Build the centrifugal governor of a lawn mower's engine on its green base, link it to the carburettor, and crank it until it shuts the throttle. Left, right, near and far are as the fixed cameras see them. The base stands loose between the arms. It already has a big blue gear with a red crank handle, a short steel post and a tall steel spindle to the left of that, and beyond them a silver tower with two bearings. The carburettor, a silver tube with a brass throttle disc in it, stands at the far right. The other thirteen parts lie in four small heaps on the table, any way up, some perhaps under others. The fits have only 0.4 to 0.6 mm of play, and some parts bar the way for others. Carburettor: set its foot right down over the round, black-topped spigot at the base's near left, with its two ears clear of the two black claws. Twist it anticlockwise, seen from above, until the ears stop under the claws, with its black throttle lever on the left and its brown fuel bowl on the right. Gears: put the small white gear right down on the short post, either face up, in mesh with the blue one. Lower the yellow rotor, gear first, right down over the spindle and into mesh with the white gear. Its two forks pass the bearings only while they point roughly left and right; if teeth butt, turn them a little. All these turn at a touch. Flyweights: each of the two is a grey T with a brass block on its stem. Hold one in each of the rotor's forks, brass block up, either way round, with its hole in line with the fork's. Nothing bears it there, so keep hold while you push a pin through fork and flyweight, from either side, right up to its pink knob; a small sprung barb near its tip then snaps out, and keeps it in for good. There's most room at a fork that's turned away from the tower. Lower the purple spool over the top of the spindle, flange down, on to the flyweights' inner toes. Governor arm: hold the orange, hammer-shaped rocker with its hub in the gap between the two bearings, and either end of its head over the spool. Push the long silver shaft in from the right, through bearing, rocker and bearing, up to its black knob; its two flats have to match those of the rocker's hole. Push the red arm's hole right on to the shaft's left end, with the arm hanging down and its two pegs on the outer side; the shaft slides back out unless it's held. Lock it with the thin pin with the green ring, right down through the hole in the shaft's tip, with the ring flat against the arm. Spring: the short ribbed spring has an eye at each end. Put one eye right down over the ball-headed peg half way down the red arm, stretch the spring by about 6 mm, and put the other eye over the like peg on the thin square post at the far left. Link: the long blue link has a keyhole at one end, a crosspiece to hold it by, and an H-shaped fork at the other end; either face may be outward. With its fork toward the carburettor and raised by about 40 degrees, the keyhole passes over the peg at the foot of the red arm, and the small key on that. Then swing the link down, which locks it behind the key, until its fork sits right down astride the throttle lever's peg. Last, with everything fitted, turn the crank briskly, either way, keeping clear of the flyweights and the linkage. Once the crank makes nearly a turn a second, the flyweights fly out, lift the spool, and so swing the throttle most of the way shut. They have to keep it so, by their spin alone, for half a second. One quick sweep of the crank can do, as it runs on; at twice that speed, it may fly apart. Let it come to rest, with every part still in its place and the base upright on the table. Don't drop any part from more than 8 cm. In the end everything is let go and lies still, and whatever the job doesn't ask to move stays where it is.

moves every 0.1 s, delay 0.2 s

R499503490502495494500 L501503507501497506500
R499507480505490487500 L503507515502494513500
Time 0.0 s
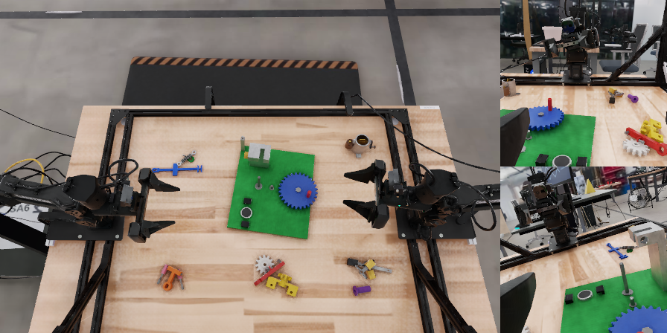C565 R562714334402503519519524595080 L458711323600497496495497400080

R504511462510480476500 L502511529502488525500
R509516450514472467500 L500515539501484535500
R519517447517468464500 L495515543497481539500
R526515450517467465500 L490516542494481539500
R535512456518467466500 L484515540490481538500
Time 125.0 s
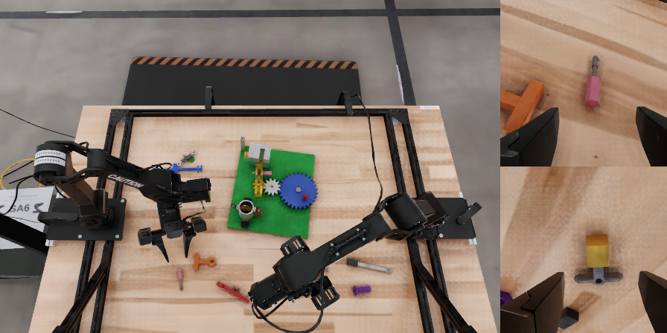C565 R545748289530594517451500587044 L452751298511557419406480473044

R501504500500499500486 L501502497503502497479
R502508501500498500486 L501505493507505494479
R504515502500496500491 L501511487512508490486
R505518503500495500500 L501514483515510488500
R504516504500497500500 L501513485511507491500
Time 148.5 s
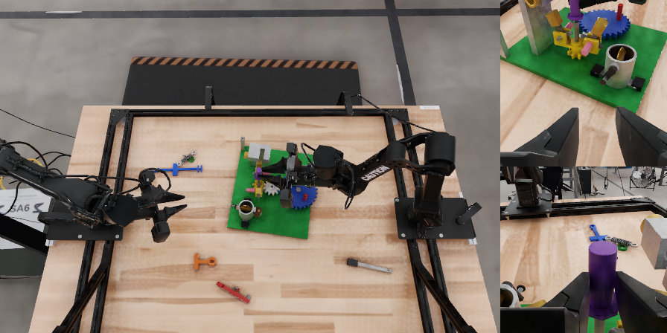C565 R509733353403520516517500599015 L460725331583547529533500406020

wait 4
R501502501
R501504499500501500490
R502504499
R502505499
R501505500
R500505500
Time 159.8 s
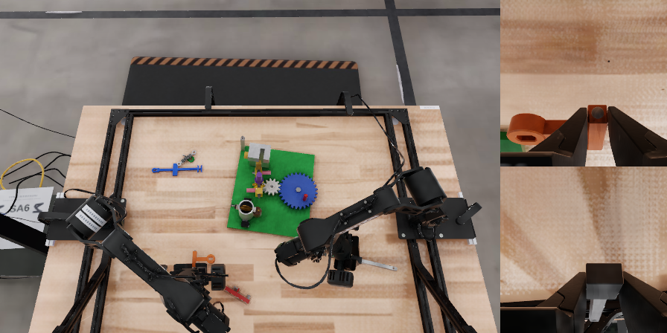C565 R575749295561578485524500597018 L465750294499586550400499499010

R474491523515541513490 L524479521472470481490
R471489528515547513490 L531474527468467477490
R472489529514548513490 L534472528468468475490
R475488531510549512490 L538471533470470473490
R476488532508549512490 L542470537471471472490
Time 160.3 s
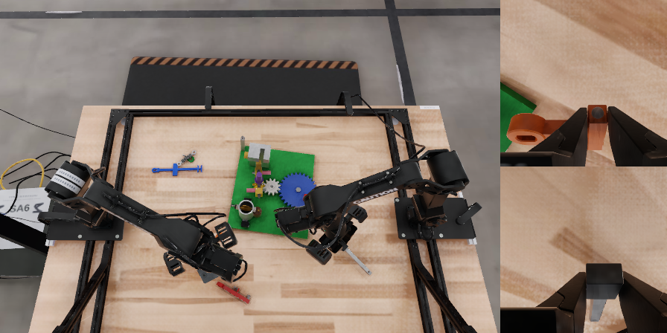C565 R564745305532592475576491564018 L476740304513598513414518452010

R478487534506550512490 L542472542475475473490
R480486535504550512490 L541473546477478474490
R483487538501550511490 L537475549481481475490
R485487538499549512490 L534476552484483475490
R488486539497549513490 L528477555487485476490
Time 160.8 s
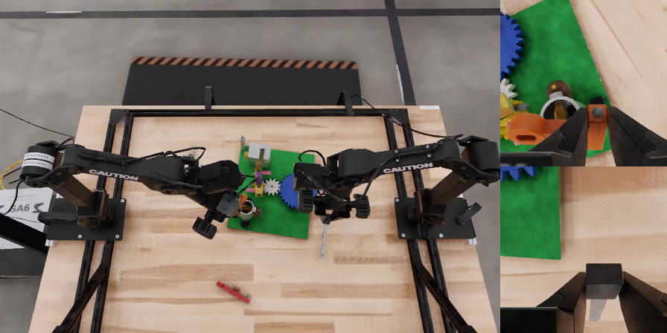C565 R553739322490597478598506482018 L496726325558581487456518412010

R489486540496549513490 L522478558489487477490
R493486541493549515490 L515490546492492484490
R495485542491548516490 L511501533495495490490
R499484542490547518490 L507507516498498496490
R502484541489546519490 L504508507
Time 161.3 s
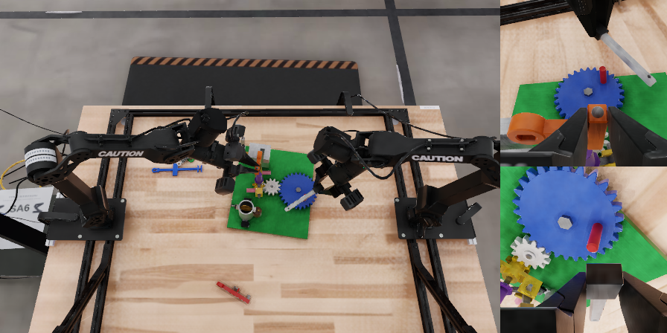C565 R548732340459591494554520418018 L508716350584553491482511402010

R497493531491534515490 L501505501
R492502521494521510490 L500503500
R491506509498508504490
R493505505500503501490
R497502501
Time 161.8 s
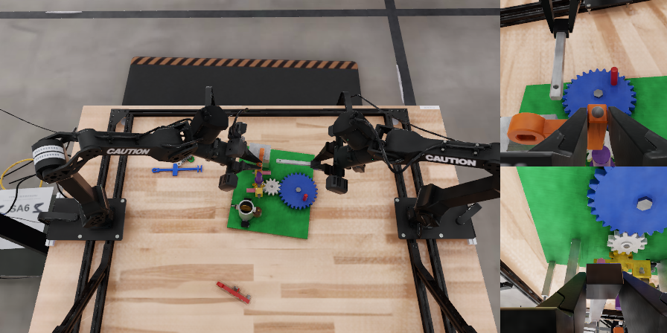C565 R546728358439577517487511401018 L510719354586550491484510402011

hold
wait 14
R498500500 L499502500501500500490
R496501501499500500490 L498503500
R496500501 L499503500502500500490
R496500501
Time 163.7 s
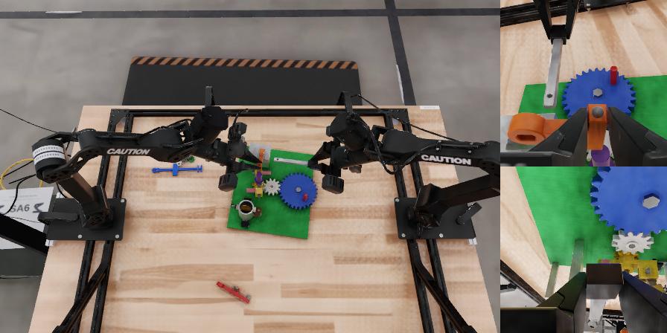C565 R545729358439577518485511402018 L510719353586550491484510402011

R495499501
R496499500
L500502500
L500504500
L500505500
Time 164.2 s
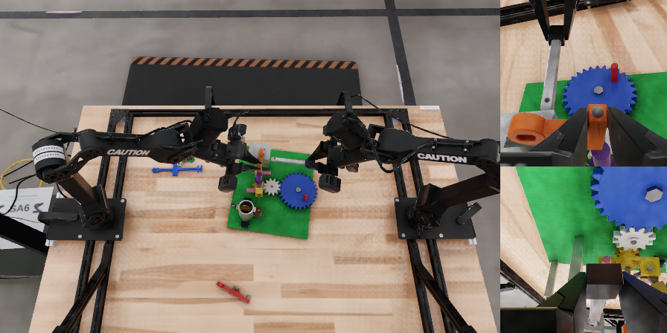C565 R543729359439577517485510402018 L509720353586550492484512402011

L500504500
L500504500
L500505499
L501506499
L501505500
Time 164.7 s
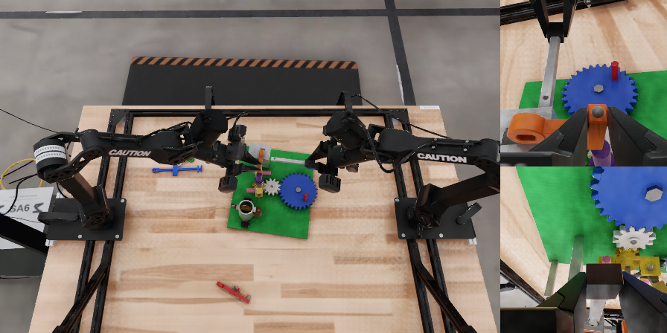C565 R543729359439577517485510402018 L510722353586550492484512402011

L500505500
L500506500
L500506500
L500504500
L500504500
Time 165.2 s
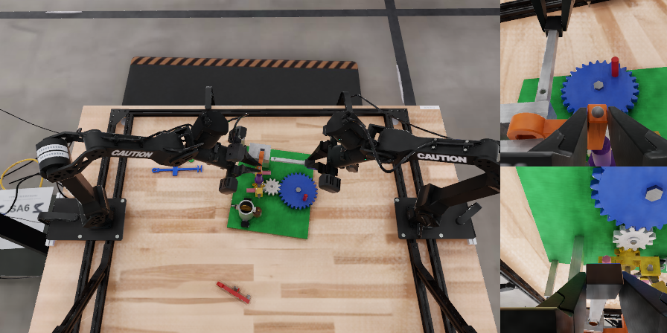C565 R543729359439577517485510402018 L510724353586550492484512402011

L500505500
L500507500
L500505500
L500503500
hold
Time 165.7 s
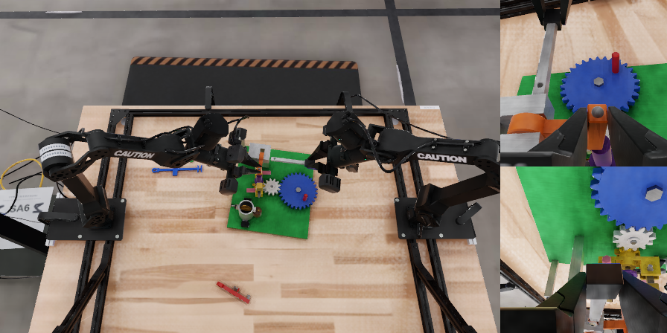C565 R543729359439577517485510402018 L510726353586550492484512402011

hold
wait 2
R500500500501501501490 L500500500500500501490
R500499500502501501490 L499500499499500503490
hold
hold
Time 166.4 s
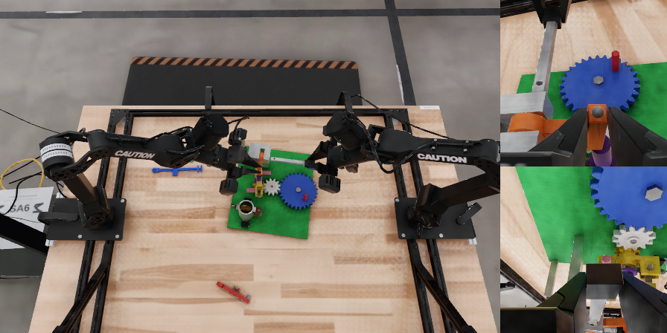C565 R543729359438577517485510402018 L510727354586550492484512402011

R498500500
R496500501
R495500500
R495500501
R495500500
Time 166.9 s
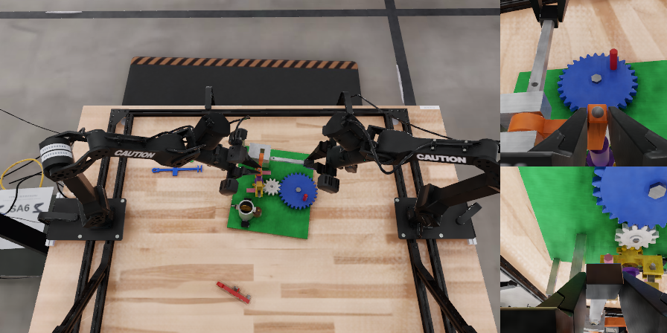C565 R542729359438576519485512402019 L510727353585552491483511402011

R495500501
R495500501
R495500501
R495500501
R495500501
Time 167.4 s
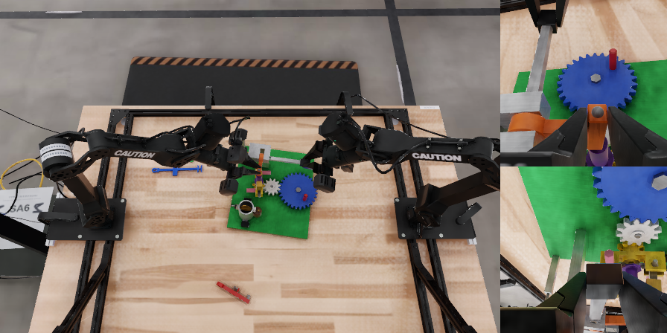C565 R540729359438576519485512402019 L510727353585552491483511402011

R496500500
R496500501
R497499501
hold
R500500500
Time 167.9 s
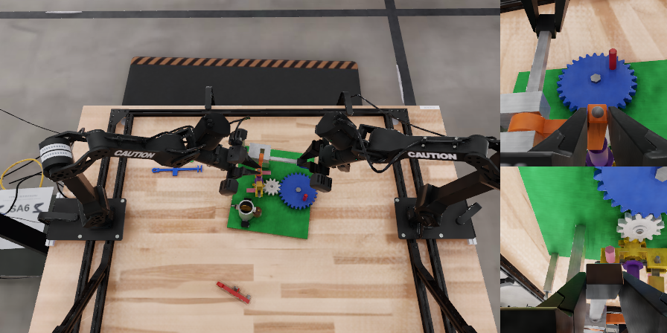C565 R538729360438577519485512402019 L510727353585552491483511402011

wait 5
R498500500
R496500501
R495499501
R496500501
R495499500
R495500500
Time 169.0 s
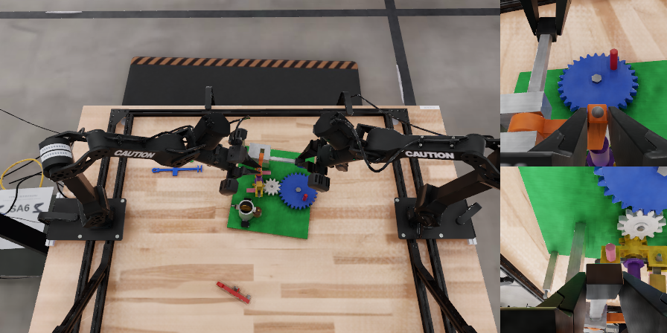C565 R536729360438577519485512402019 L510727353585552491483511402011

R495500500
R496500501
R496499501
R495499501
R495499501
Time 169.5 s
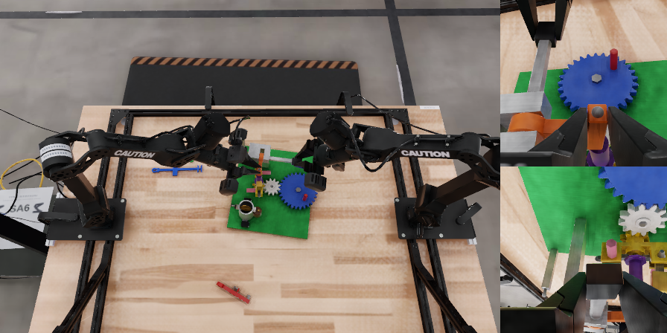C565 R534729360439577519485512402019 L510727353585552491483511402011

R495500501
R495500500
R495499501
R495500501
R495499500
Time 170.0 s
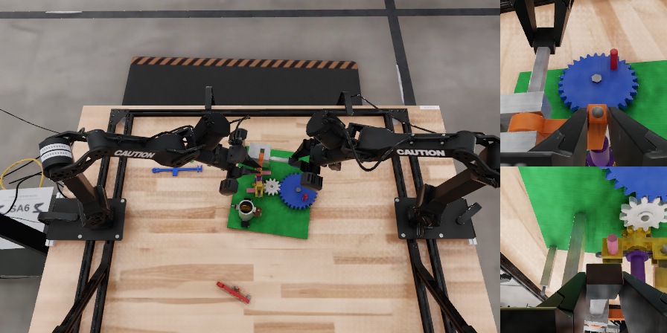C565 R532729361439577519485512402019 L510727353585552491483511402011

R495499501
R496499501
R496500501
R495499501
R495500500
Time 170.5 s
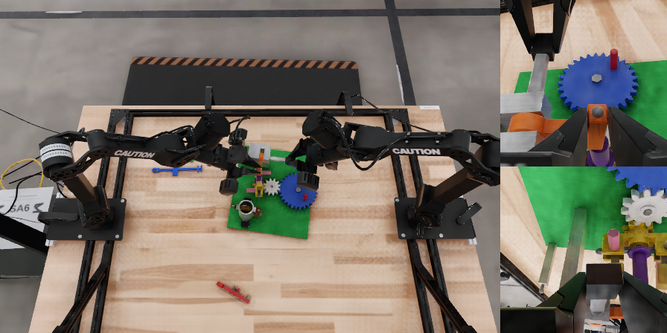C565 R529729361439577519485512402019 L510727353585552491483511402011

R495500500
R495500501
R495499501
R496499500
R496499501
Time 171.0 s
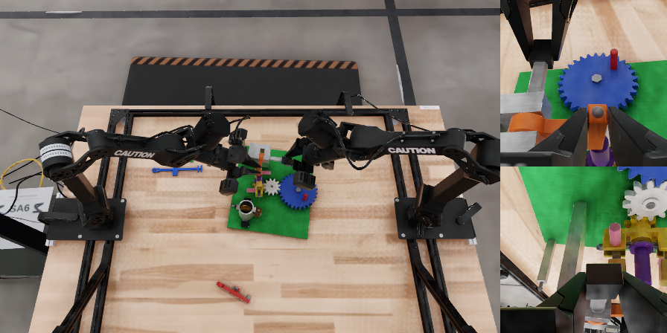C565 R527729361439577519485512402019 L510727353585552491483511402011

R495500501
R495500501
R495500501
R495499500
R495499500
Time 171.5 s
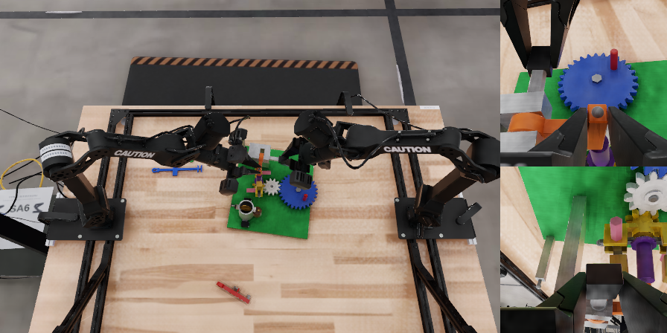C565 R525729362439577519485512402019 L510727353585552491484511402011

R496499500
R496499500
R495500501
R494499501
R496500501
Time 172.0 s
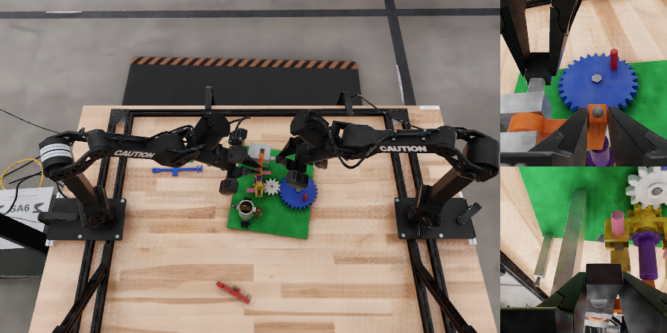C565 R522729362439577519485512402019 L510727353585552491484511402011

R496500500
R495499501
R494499501
R495499500
R495499501
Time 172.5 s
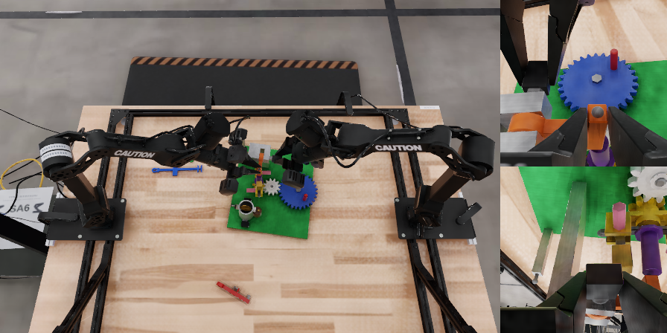C565 R520729363439577519485512402019 L510727353585552491484511402011

R495500501
R495500500
R496500500
R497499500
R498500501
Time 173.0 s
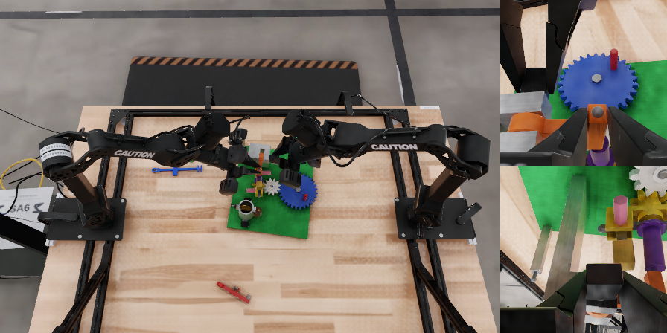C565 R518729363439577519484512402019 L510727353585552491484511402011

R498499500
R500500500
hold
hold
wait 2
R500499499 L500501500500500500514
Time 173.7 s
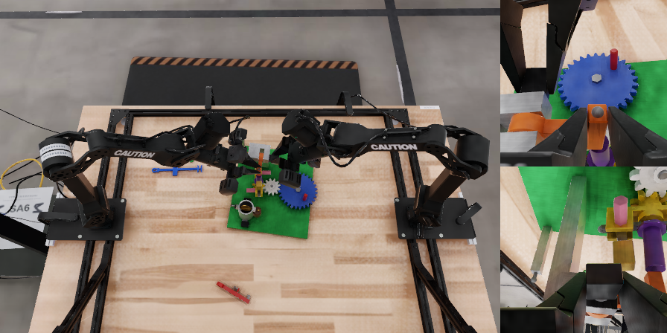C565 R518729363439577519484512402019 L509727353585552491484511402011

R502499499 L500500501500500500509
R502499500 L500500500500500500507
hold
R500499500500500500514
R500499500500500500509
R500499500500500500506
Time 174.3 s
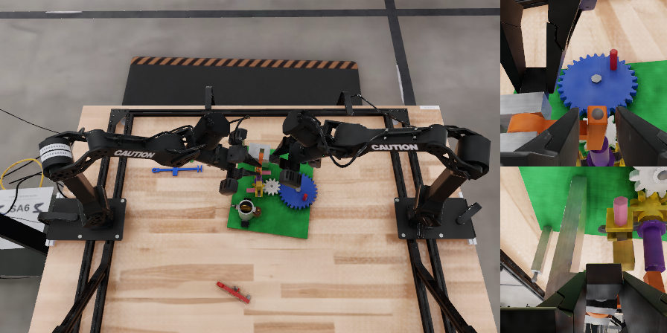C565 R518729363439577519484512402019 L510727353585552491483511402020

hold
hold
hold
L496496500
L491493501
L482486501
